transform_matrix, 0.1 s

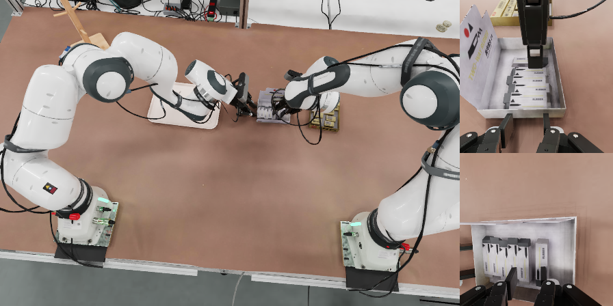R 465 -178 33, 2 31 -95, 0 -95 -31, 34. L 475 -72 21, -2 -71 -70, -100 2 1, 40. Camera -210 -8 1085, 41 2 -91, 9 -100 2
right matrix: 1.000 -0.003 0.020 0.465 -0.009 -0.951 0.308 -0.178 0.018 -0.308 -0.951 0.033; gripper: 0.034
left matrix: -0.012 -1.000 -0.021 0.475 -0.704 0.023 -0.710 -0.072 0.710 0.006 -0.704 0.021; gripper: 0.040

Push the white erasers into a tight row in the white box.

right matrix: 1.000 -0.017 0.026 0.474 -0.025 -0.951 0.308 -0.170 0.020 -0.308 -0.951 0.025
